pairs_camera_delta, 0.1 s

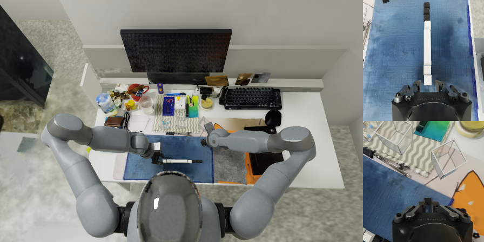R 135 118 1424, -13 12 98, 91 -38 17, 14. L -102 224 1378, 35 40 85, -1 91 -42, 34. Camera 1357, -1 -42 -91

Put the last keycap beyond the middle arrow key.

R: position x=+0 y=-2 z=-10 rotation rx=+0.0 ry=-0.1 rz=-0.4 grip=-4 | L: position x=-1 y=-6 z=-9 rotation rx=+0.1 ry=+0.0 rz=+0.0 grip=+1
